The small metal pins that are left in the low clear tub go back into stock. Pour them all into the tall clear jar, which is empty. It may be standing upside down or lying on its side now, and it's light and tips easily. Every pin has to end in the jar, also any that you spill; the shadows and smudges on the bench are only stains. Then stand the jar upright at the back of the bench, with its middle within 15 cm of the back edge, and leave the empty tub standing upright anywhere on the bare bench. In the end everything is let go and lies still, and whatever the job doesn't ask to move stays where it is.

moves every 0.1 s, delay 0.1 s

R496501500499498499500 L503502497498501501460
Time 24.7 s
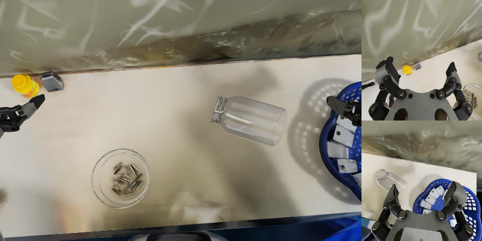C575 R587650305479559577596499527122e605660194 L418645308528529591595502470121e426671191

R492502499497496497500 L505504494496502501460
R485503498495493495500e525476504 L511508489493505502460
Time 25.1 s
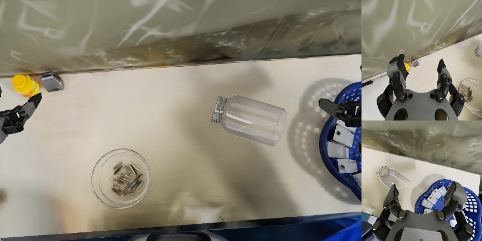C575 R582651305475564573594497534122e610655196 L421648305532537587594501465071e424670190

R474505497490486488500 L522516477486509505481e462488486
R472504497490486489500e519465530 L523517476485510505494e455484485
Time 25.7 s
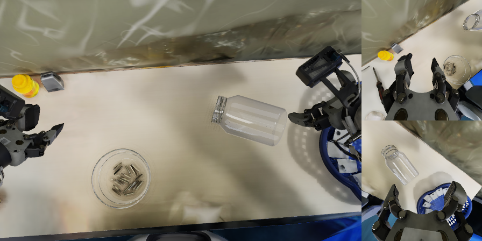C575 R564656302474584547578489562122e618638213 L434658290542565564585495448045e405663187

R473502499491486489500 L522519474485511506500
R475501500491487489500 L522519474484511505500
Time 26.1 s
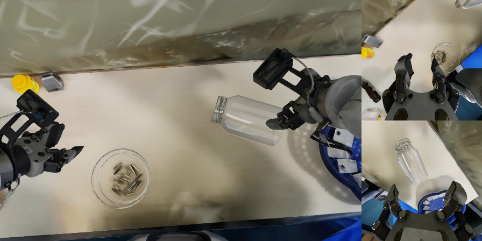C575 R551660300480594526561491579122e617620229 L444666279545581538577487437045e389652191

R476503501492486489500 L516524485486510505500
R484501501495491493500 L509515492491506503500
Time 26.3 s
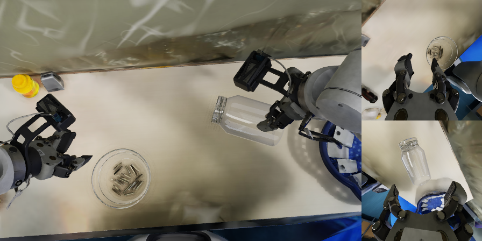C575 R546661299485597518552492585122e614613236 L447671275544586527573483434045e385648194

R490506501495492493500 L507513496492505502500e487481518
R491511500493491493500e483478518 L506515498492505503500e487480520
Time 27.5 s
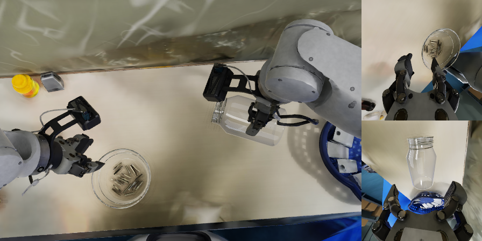C575 R541670299498600500531501595122e601599247 L451679274542590511568477430045e376633206

R502501502
R501498502 Le495489503
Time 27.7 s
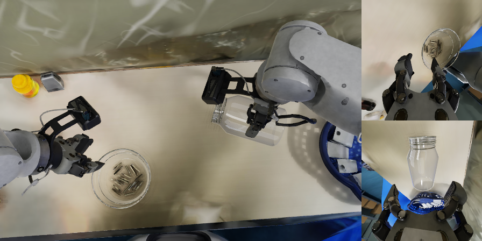C575 R541671299500600500530500595122e600596248 L451679274542590511568477430045e376632206

Le495489503
hold
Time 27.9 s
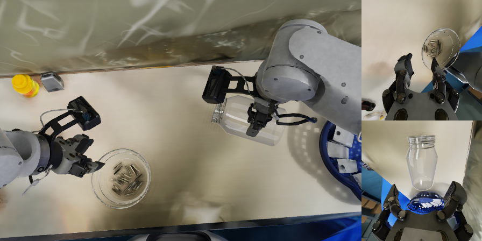C575 R542671299500600500530500595122e600596248 L450679274542590511568477430045e375631206

hold
hold
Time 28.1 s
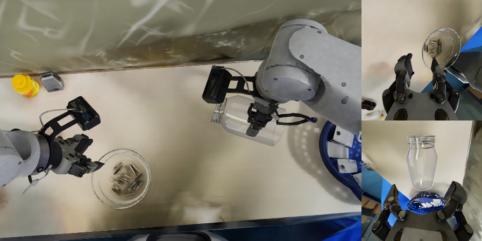C575 R542670299500600500530500595122e600596248 L451679274542590511568477430045e375631206

hold
hold
hold
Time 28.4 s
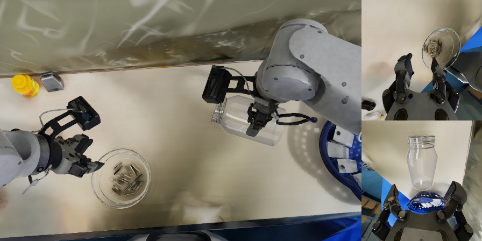C575 R541670299500600500530500595122e600596248 L451679274542590511568477430045e375630206

hold
hold
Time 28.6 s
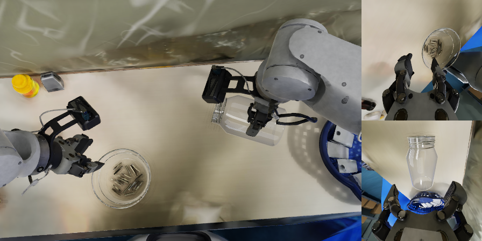C575 R541670299500600500530500595122e600596248 L451679274542590511568477430045e375630206

R500511499 L503505501
R500522499500499500500 L506511501
R501533497 L510520502
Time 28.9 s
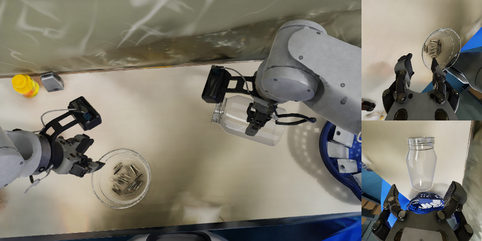C575 R541674300499600501530499596122e600597248 L452681274542590511568477430045e376632207

R501535497499498499500e494503504 L511524502e504504507
R501525497e493496504 L509518500499500499500e501498507
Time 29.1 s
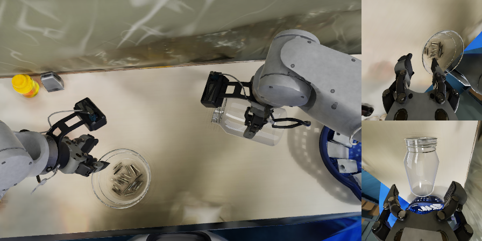C575 R541681299499600500528500596122e599598249 L455686275542590511568476430045e376633208

R503518499 L503511500
R501516501 L502507501
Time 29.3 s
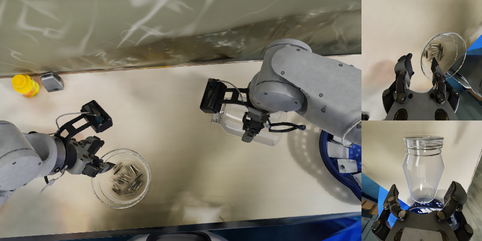C575 R541684299500600500528500596122e598598249 L455688275543590510568476430045e377632208

R501519500 L502507501
R501517499 L502506501
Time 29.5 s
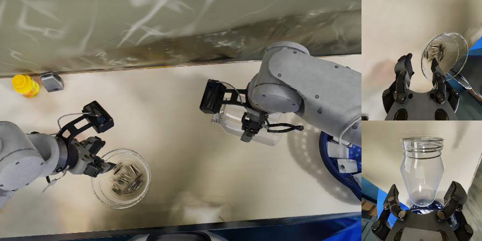C575 R541687299500600500528500596122e598599250 L456689275542590511568476430045e377633209

R501513499 L502505501e499495505
R501510499e496498502 L501503500e498493505
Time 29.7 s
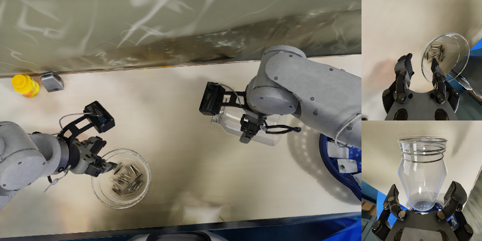C575 R541690299500600500528500596122e597599250 L457690275543590511568476430045e377633209

R501509499e496496502
R502507501
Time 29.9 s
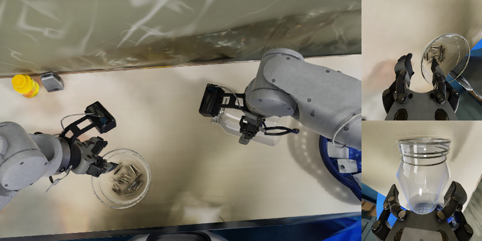C575 R541691298499600500528500596122e597599250 L456690275543590511568476430045e376632210

R501506501
R500507501
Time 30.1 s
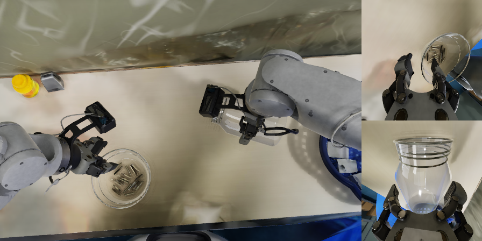C575 R541692299500600500528500596122e596599251 L456690275542590510568476430045e376632210

R501507499
R501505499 Le499495504
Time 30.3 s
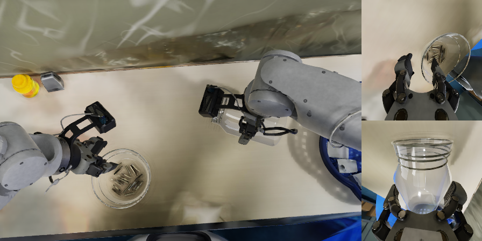C575 R541694299500600500528500596122e596599251 L456690275542590511568476430045e376631210

R501503500 Le499495504
R501502500
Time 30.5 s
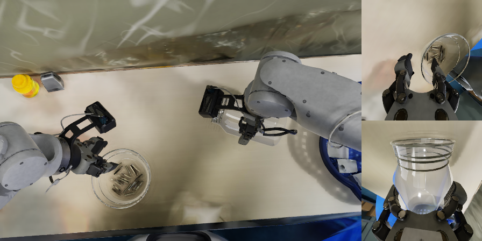C575 R541694299500600500528500596122e596600251 L456690275543590511568476430045e376631210

hold
hold
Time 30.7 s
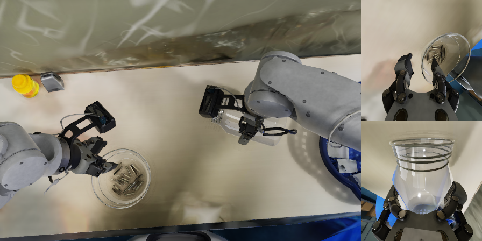C575 R541694299500600500528500596122e596600251 L456690275542590511568476430045e376630210

hold
hold
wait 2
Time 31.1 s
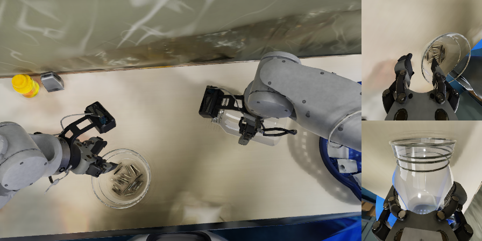C575 R541694299500600500528500596122e596600251 L456690275542590510568476430045e376630210

hold
R500500500500500500460 L500500501500500500460
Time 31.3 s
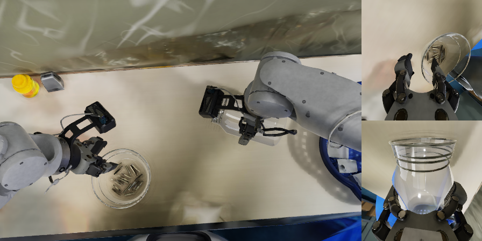C575 R541694299500600500528500596122e596600251 L456690275542590510568476430045e376630210

R500500500500500500460 L500500501500500500460
R500500500500500500460 L501500500500500500467
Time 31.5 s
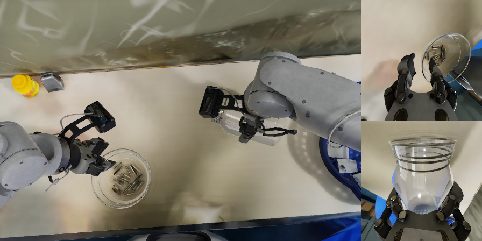C575 R541694299500600500528500596108e596600251 L456690275542590511568476430013e376630210

R500500500500500500460 L501500499500501500487
R500500500500500500460
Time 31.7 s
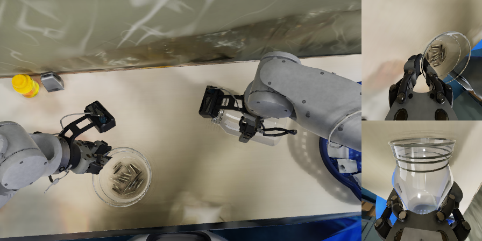C575 R541694299500600500528500596108e596600251 L456690275542590511568476430002e376630210

R500500500500500500460
hold
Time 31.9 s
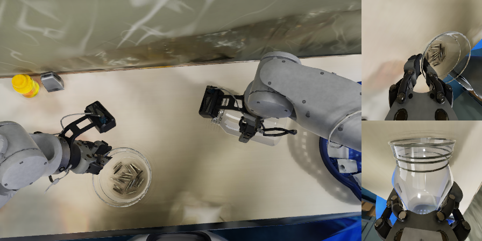C575 R541694299500600500528500596108e596600251 L456690275542590510568476430002e376630210

R500497500501501503490
R499494500503503505490
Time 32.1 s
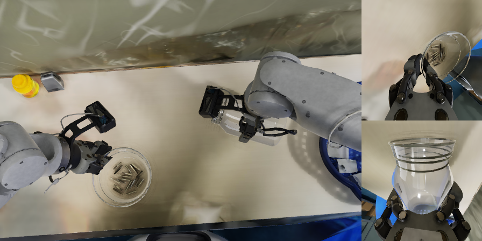C575 R541694299499600500528500596108e596600251 L456690275542590510567476430002e376630210

R497489502507505509490
R494485503509505511490
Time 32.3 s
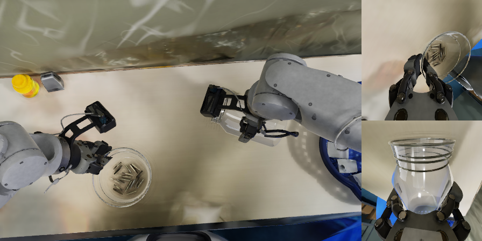C575 R540693299493600505531497595108e600600248 L456690275542590510567476430002e376630210

R492483505511506513490
R489483506512507515490
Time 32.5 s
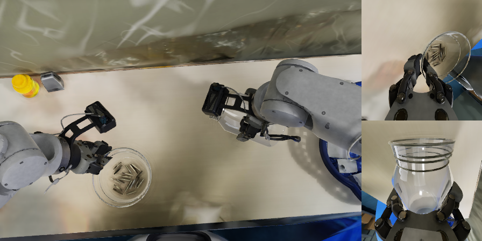C575 R539690300485598513536493593108e605600245 L456690275542590510567476430002e376630210

R487483506512507515490
R487484507511507515490
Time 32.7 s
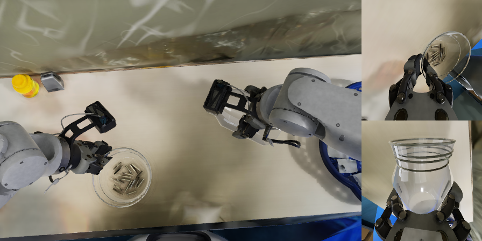C575 R536686302475594523542489590108e609600241 L456690275542590510567476430002e376630210

R485487506511507515490 Le498494503
R485488506511507515490e516516483 Le498494503
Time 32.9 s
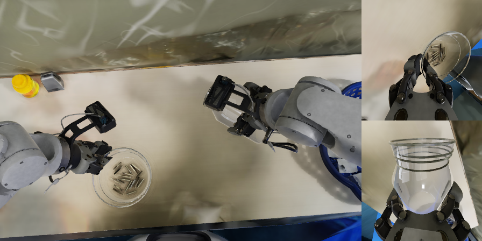C575 R533683304467589532548486587108e613602237 L456690275542590510567476430002e376630211

R483489505511506515490e513517485
R483491506511507515490
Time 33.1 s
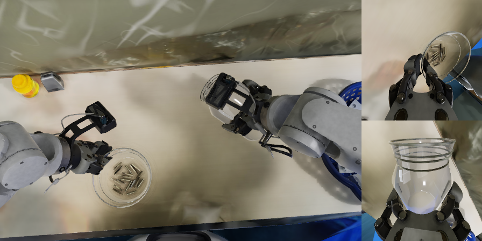C575 R529681306459581542553484583108e615605235 L456690275542590510567476430002e376629211

R483493506511507515490
R482493506511507515490
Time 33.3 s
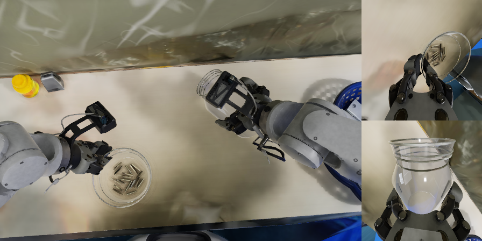C575 R527679307455575548558483580108e616607233 L456690275542590510567476430002e376629211

R482494506511507515490
R481495505511506514490
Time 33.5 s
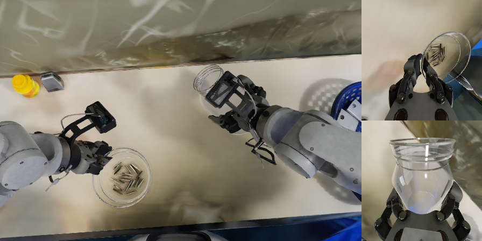C575 R523677310450565557564483575108e617610232 L456690275542590510567476430002e376629211

R481498505510506514490
R480498506510506515490
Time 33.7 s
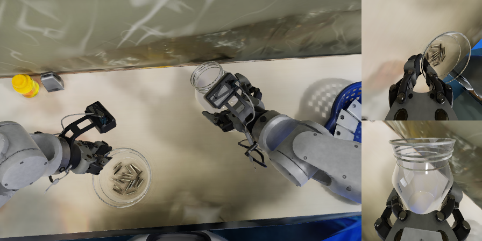C575 R520676311447554565569483570108e617614232 L456690275542590510567476430002e375629211

R479500506511506515490
R480502506511507514490e487534503
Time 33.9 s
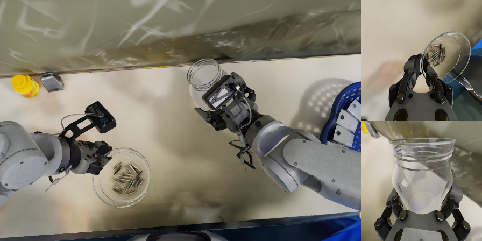C575 R516675313445542572574485565108e615618232 L456690275542590510567476430002e375629211

R479506505510506514490e484537503
R479507505510506515490 Le499495503
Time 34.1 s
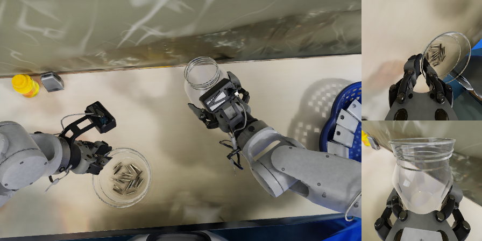C575 R513674315445530578579487560108e612625233 L456690275542590510567476430002e375629211

R481510506510506515490 L500492501e498493503
R480512505509506514490 L501484501
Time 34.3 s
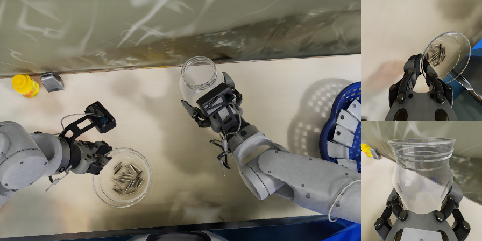C575 R509675317446517583583491556108e609632234 L456690275542590510567476430002e375628211

R486513504506505510490 L503479504
R489511501503503506490 L504479506503500500499
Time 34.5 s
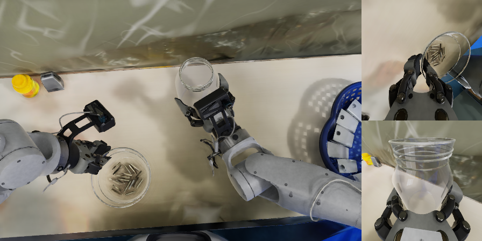C575 R505677318449506586586496551108e603639234 L456686275542590510567476430002e375627212

R494507502502502504490 L505481506503500500499
R495504502502501503490 L504485503
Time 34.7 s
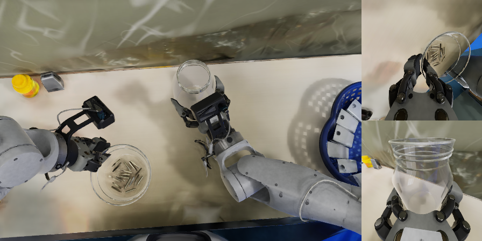C575 R504679318450503587587497550108e601642234 L457683276541590511568478430002e375626213

R497503502 L503488504502500500499
R498502501500501502490 L503490503
